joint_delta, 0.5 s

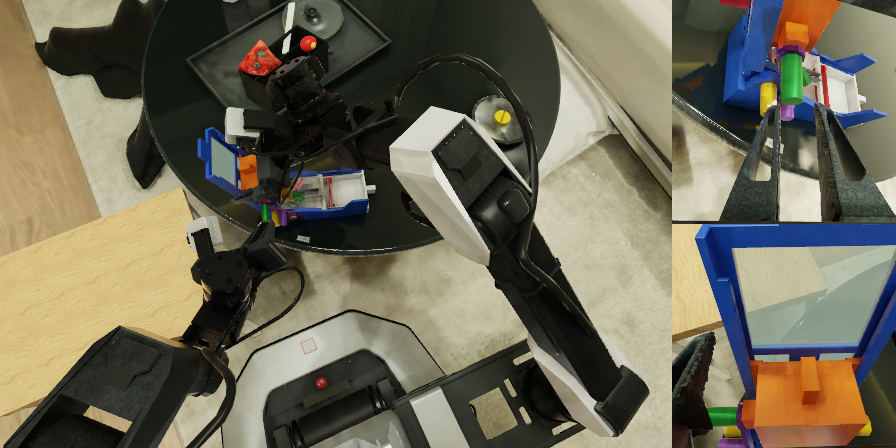R joints 22 146 -108 5 42 -33, 498 -8 161, 24 83 -50, 96 -28 0, 100. L joints -43 139 -51 -64 6 -41, 404 -15 110, 74 -53 -42, -25 -79 56, 21. Camera 157 -33 742, 31 -13 -94, -39 -92 0

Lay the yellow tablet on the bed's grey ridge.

R500500500500500500501 L504487512492513498499
